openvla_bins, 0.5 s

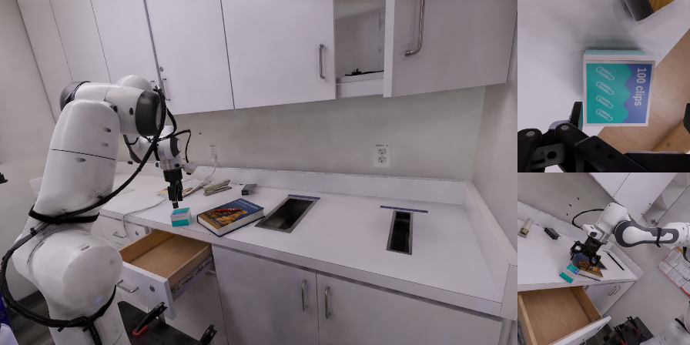R -357 143 1113, 9 97 24, 9 23 -97, 88. Camera 492, -10 -96 -27

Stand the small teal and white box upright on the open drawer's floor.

128 128 128 128 127 128 255
